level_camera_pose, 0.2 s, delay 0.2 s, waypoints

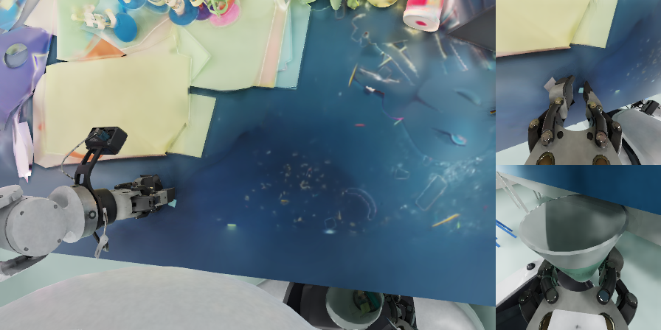R -147 975 -64, -65 21 73, 76 8 65, 80. L -440 847 102, 39 89 25, 92 -37 -11, 15. Camera 861, -32 93 16, 94 33 0
R463744234435521573576508565080 L390712276539589525592463489015

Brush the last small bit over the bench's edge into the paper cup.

R463744234435521573576508565078 L397711274539589524592462489015
